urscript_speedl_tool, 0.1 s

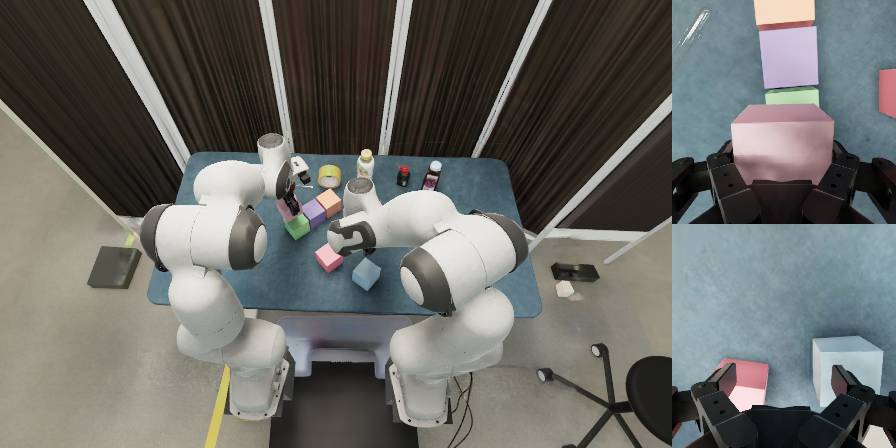R 50 1104 571, 0 100 -3, 72 -2 -69, 85. L -181 1062 711, 3 100 2, 53 0 -85, 67. Camera 1216, -1 86 51, 100 2 0

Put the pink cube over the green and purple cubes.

speedl(in_tool([-0.044, 0.102, 0.034, 0.00, -0.01, -0.07]), a=5) # right
rq_move(1) # right
speedl(in_tool([0.082, 0.023, 0.028, 0.00, 0.02, -0.10]), a=5) # left
rq_move(174) # left
